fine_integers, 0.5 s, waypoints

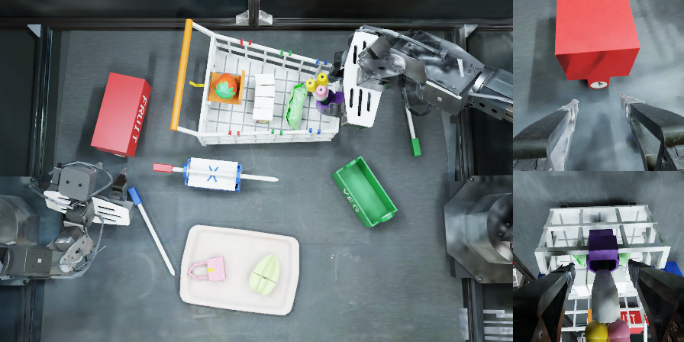R 236 -139 124, 3 26 -96, -99 13 0, 52. L 113 274 38, 78 -17 -60, -22 -98 -1, 43. Camera 0 1 862, 14 -1 -99, 0 -100 1
23575,-13925,12417,-19310,22055,2594,5170,11343,27383,3791,27203,-3106,13518,4292

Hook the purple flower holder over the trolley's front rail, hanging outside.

23633,-13434,10579,-19385,22016,2566,4761,11324,27388,3792,27192,-3105,13510,4222
